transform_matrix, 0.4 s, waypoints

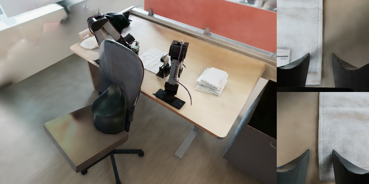R 174 -98 20, -2 94 -35, 100 3 1, 40. L 162 118 23, 2 -86 -51, -100 -3 2, 40. Camera -783 -674 965, 53 44 -73, 63 -78 -1
right matrix: -0.022 1.000 -0.022 0.174 0.346 0.029 0.938 -0.098 0.938 0.013 -0.346 0.020; gripper: 0.040
left matrix: 0.038 -0.999 0.016 0.162 -0.512 -0.033 -0.858 0.118 0.858 0.024 -0.513 0.023; gripper: 0.040

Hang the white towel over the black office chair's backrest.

right matrix: -0.010 1.000 -0.020 0.173 0.348 0.022 0.937 -0.099 0.938 0.003 -0.348 0.021; gripper: 0.000
left matrix: 0.033 -0.999 0.021 0.163 -0.514 -0.035 -0.857 0.118 0.857 0.018 -0.514 0.023; gripper: 0.000
